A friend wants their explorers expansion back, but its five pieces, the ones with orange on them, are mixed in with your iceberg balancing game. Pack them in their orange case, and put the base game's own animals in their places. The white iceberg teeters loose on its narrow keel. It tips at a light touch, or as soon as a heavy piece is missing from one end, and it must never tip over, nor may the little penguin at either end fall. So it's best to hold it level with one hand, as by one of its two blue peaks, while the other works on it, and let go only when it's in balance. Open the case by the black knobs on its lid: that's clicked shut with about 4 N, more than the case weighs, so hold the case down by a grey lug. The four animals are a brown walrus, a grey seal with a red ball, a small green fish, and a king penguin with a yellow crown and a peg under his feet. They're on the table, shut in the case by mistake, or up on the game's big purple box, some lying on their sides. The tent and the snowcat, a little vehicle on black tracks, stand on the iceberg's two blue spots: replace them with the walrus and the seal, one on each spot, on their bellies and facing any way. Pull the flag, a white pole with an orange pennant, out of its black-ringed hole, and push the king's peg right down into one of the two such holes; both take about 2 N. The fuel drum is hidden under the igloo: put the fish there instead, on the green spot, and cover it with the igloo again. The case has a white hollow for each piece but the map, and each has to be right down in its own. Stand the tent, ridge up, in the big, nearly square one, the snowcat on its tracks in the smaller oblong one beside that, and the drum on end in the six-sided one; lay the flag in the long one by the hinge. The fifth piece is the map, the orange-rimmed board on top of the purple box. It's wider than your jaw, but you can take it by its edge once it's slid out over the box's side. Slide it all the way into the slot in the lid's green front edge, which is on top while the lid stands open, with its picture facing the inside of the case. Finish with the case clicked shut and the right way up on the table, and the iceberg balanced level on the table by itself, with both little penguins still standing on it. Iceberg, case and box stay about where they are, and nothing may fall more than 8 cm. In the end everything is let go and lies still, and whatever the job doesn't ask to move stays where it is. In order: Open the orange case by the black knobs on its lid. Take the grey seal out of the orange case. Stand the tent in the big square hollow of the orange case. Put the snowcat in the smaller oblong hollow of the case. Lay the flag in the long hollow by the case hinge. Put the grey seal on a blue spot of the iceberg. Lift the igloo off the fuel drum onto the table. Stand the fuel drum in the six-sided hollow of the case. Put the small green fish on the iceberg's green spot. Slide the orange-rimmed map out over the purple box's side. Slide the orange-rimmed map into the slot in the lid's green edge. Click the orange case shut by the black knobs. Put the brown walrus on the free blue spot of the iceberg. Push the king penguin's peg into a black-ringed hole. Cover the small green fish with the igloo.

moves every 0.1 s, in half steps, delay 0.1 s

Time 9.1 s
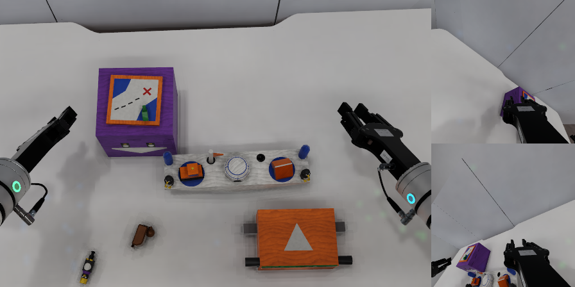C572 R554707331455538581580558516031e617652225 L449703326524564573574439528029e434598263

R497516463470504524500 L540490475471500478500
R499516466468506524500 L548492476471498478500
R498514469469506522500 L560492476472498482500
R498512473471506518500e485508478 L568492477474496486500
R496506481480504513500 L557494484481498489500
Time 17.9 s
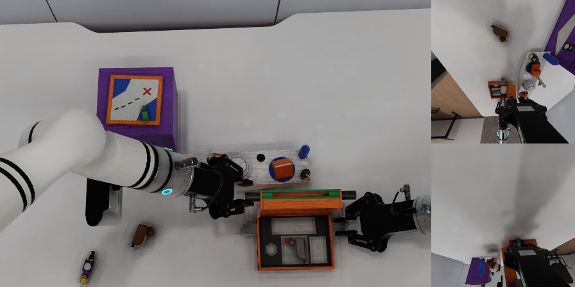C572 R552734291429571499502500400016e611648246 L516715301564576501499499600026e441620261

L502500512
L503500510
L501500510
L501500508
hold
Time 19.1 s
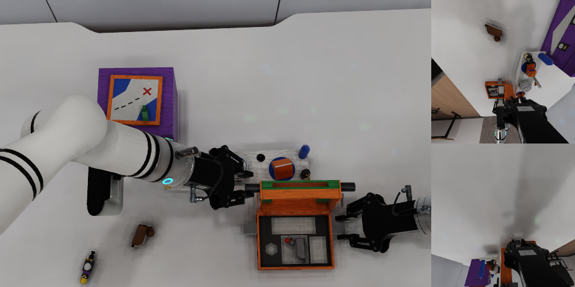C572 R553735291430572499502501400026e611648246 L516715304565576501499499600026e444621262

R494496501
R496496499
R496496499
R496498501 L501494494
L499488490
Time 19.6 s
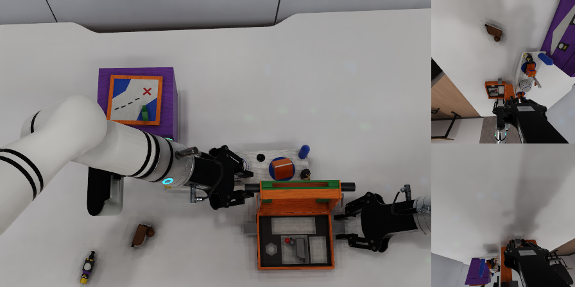C572 R552735291430571499502501400027e611648246 L517715304565576501499499600026e443621262

R502492500 L493486491
R504482501 L488486496
R512464489503498492500 L480472501501506504500
R517450478508496485500 L471460504503512506500
R507456463515490476500 L470470510511520512500
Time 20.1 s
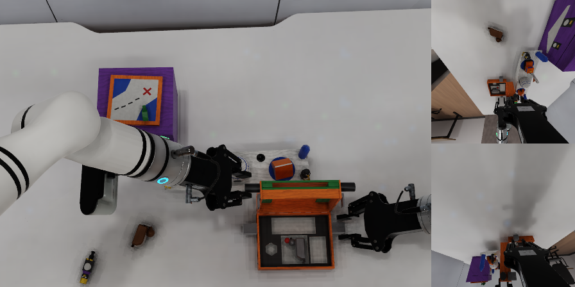C572 R553729290432573499502500400027e615647242 L514709303564577500502498600026e441617263

R499474451518488468500 L473490508514528514500
R483478449520486468500 L473500508514532516500
R480480453520486468500 L468502512514532518500
R470482456521484466500 L473502508514532518500
R462486454519484466500 L475502509512532516500
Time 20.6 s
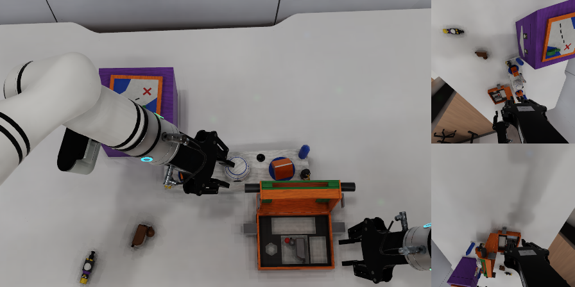C572 R552724279455589507511513401027e623646234 L507706306553585496528488595026e444610266

R463488473529444480500 L477502509512532516500
R479492489538406489500 L477502509514530518500
R503498506540400489500 L477502507514532518500
R506500503540400489500 L475502509514532516500
R507500505540398489500 L472502510514532516500
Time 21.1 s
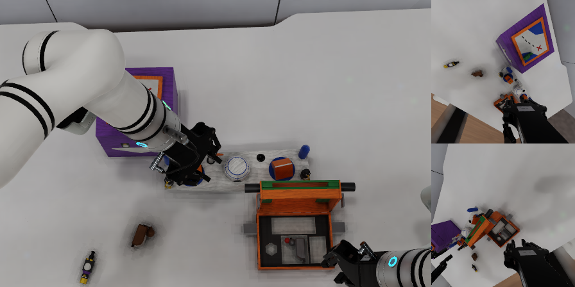C572 R546722274464593510570534438027e622643241 L502707308539592493555483581026e451607269

R508502503540398487500 L472502510514532516500
R490504503529438478500 L477502509514532516500
R471508494520478468500 L477504509514532518500
R448512497516486468500 L476504511516532518500
R447518507516484470500 L478506511516532516500
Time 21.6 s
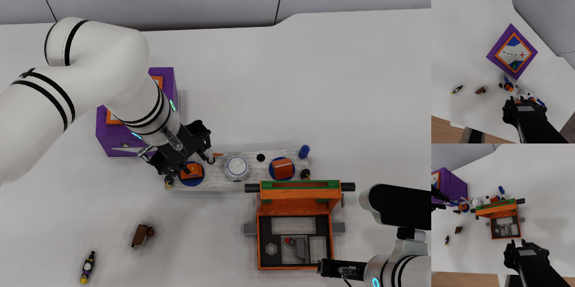C572 R545724274477596515597524494027e617640252 L496708311523597497578483560026e454603270

R460526527516486468500 L476508511514530516500
R468528528514488472500 L476508511512526514500
R477520523511492479500 L483506508509520509500
R487510508505496491500 L483510508511522512500
R494502501e488490515 L481516509514528516500
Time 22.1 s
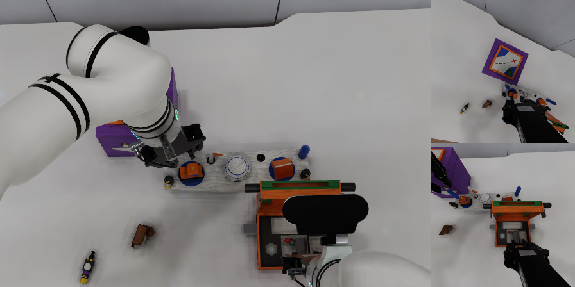C572 R538729279498597525600501505027e593645259 L491710313512599503592488538026e455601271

Re498486514 L483516508514530516500
R501500504 L485514508511526512500
R501500504 L487512506509520509500
L487512504509518509500
L490512503509518509500
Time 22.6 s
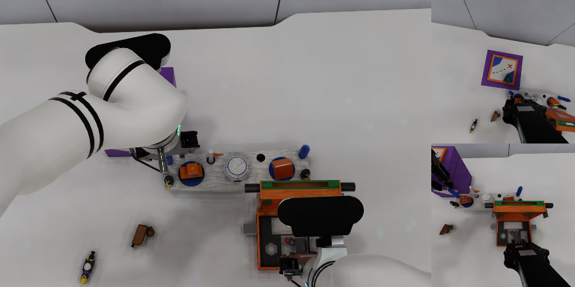C572 R537729279498597526600501505027e592643261 L487713315503599512599495516026e457599271

L489510505509518509500
L491508505507516509500
Re499490510 L495504503503508505500
Re499490510
hold
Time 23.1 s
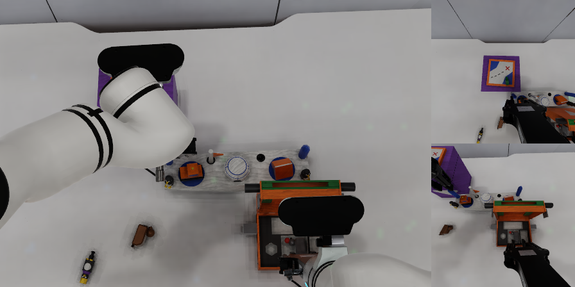C572 R537729279498597525600501505027e592643262 L486715316499599517600500505026e458598271

hold
hold
R502504502
R501510506
R501518506
R501522506
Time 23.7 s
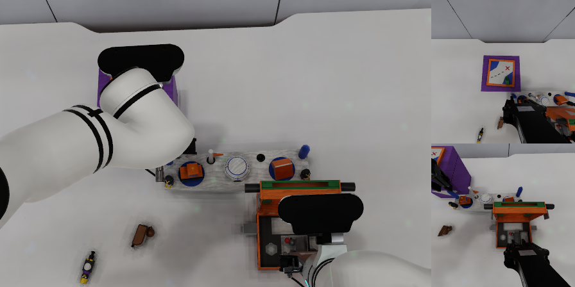C572 R537731281498597526600501505027e592642262 L486715316499599517600501504026e458598271

R500518502
R498510500
R496504497500500500473
R496502497500500500473
R498500498500500500485
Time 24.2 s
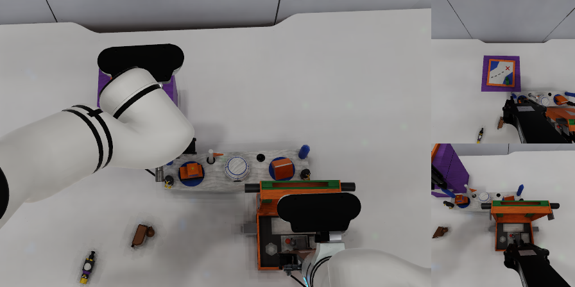C572 R538733281498597526600500505015e591643262 L485715316499599517600501504026e458598271

R500500498500500500486
R500500498500500500486
R500500498500500500486
R500492500
R500484500
R484460498 L500508500
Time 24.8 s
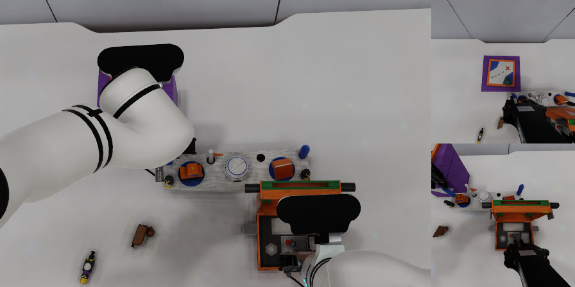C572 R537733281498597526600500505015e591643262 L485715316499599517600501504026e458599271

R470442496e474476527 L500514500
R470456496e477476523 L500512500
R459474492 L500514502
R443482486 L499520504
R432482483 L500522502
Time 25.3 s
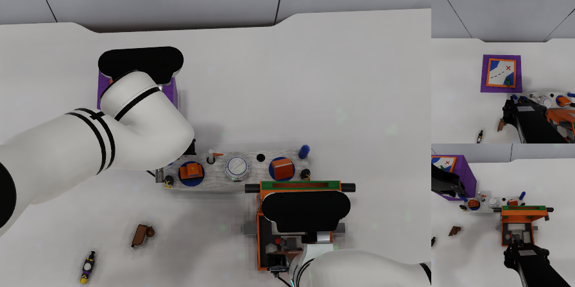C572 R531724280499597526600500505015e584639265 L485718317499599517600501505026e459601271

R432498481 L502516500
R434510481e430486496 L502508500
R438512481e434482499 L502504500
R455518490 L500502500500500500474
R469524494 L500502500500500498474
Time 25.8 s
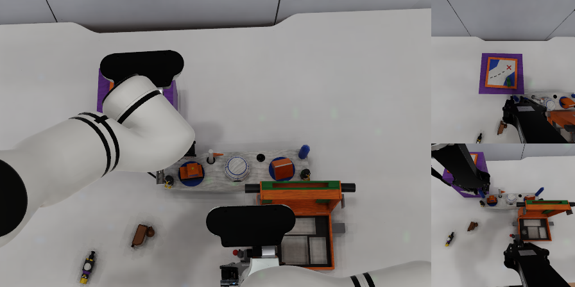C572 R515725276499597526600500505015e569637265 L485720317499599517600501505020e459603271

R477524493 L502502498500500498486
R480518495e473484502 L502502498500502500489
R484514496e475478507 L502500500500502500488
R488510502 L502500500500500500488
R492510503
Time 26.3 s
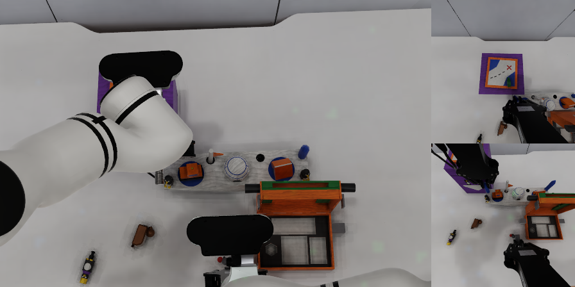C572 R511730274498597526600500505015e562636263 L485721317499598517600500504013e459603271

R488512496
R488510496
R490506501
R494502501
hold
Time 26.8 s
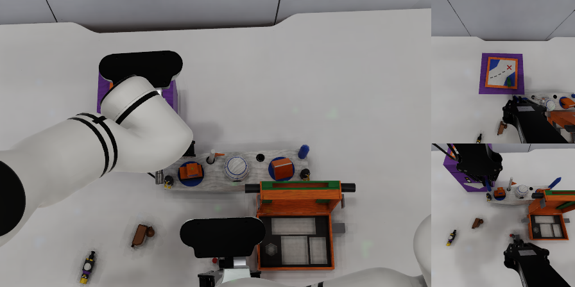C572 R509732274499597526600500505015e558633264 L485721317499599517600500505013e459603271

hold
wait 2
R498504500
R498508500498504500490
R500508502
R499508504
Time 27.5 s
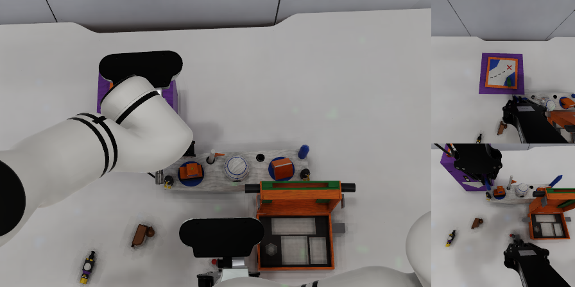C572 R508733274499597525600500503015e556631264 L485721317499599517600500505013e459603271

R500506500
R498502502
R500502502500500500515
R500500502500500500515
R500500500500500500513
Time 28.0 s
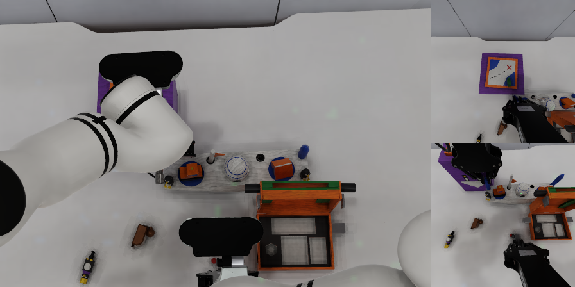C572 R508734274499597525600500503021e555630264 L485721317499598517600500505013e459603271

hold
hold
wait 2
R500490500
R500482500
R499444504
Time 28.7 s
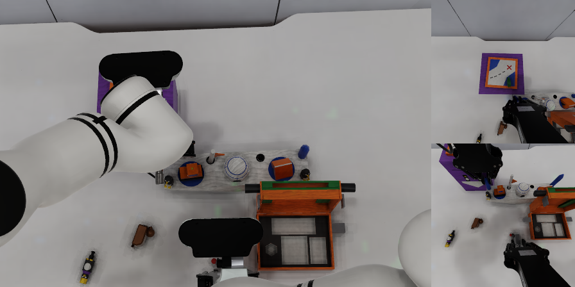C572 R508733273499597525600500504029e556628265 L485721317499598517600500505013e459603271

R501410504
R509390505500496512500
R522388503499492524500
R536398515496492526508
R543410526496492526508
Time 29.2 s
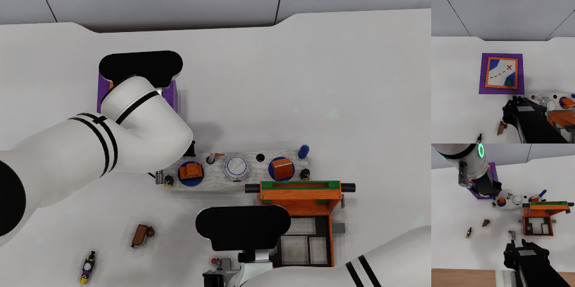C572 R510711272488597523599511507030e566618274 L485721317499598517600500505013e459603271

R544442546498494516505
R546470561499494504500
R538484560
R534494563500500500500
R533504567498496500500
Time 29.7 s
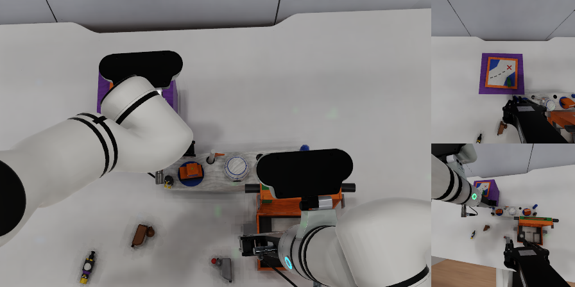C572 R519700283478596520597519514036e587609280 L485721317499598517600500505013e459603271

R536506574498498500500
R524502550
R520508549501502494500
R517516555500496488500
R521520571500496486500
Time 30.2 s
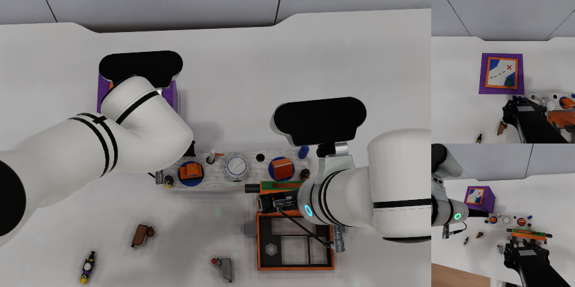C572 R526702297481597518597516518036e593607280 L485721317499598517600500505013e459603271

R510514544499498492500
R510520542500500488500
R510528546498496482500
R513530550498498482500
R506520529498498488500
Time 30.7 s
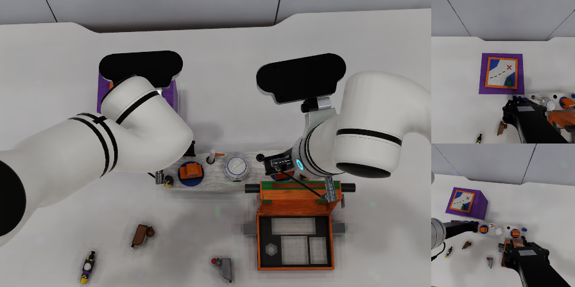C572 R530707310493598517598504522036e585608280 L485721317499598517600500505013e459603271

R503524510
R500530502
R502532500
R502526500
R502522500
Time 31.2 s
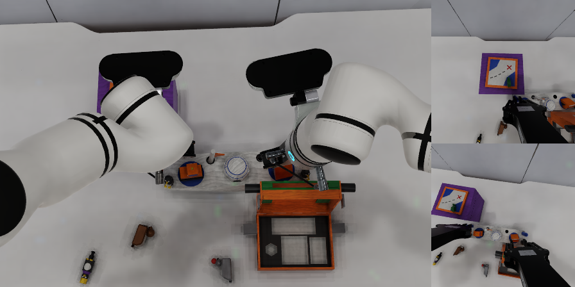C572 R530713313496599516598500522036e579612279 L485721317499598517600500505013e459603271

R502518500
R502518500
R502518500
R502518500
R502512500
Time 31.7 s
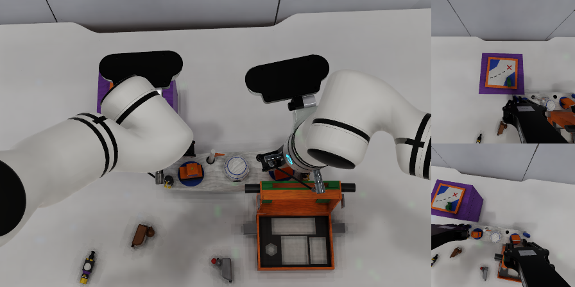C572 R530717313496599516598500522036e578615279 L485721317499598517600500505013e459603271

R502506500
hold
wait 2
R502508500
R502516500
R502526500
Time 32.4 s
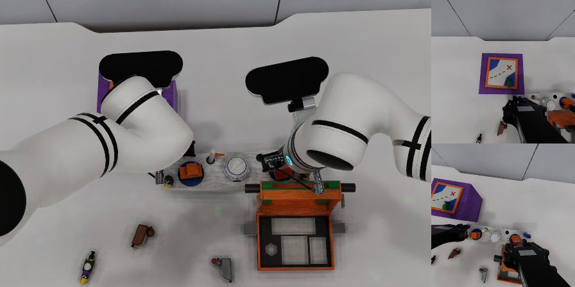C572 R530719314496599516598500522036e578616278 L485721317499598517600500505013e459603271

R502532500
R500524498
R499514496
R500506500500500500464
R500502500500500500464
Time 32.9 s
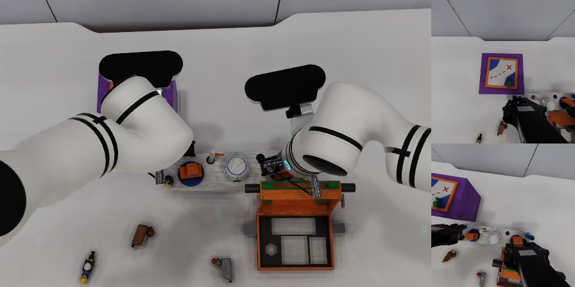C572 R530724314496599516598500522032e576619277 L485721317499598517600500505013e459603271

R500500500500500500473
R500502498500500500473
R500502500500500500473
R500492500
R500484498
R502444500
R499408504
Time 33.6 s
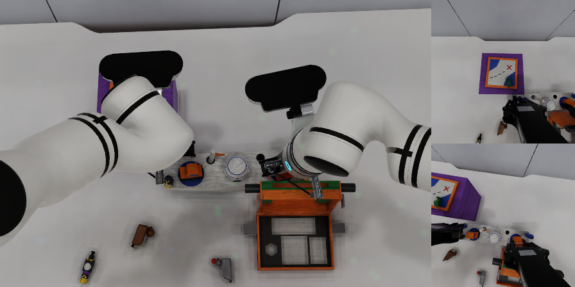C572 R531722313497599516597500522028e577617277 L485721317499598517600500505013e459603271

R499394504
R503400496
R506434469
R509464447
R512480429
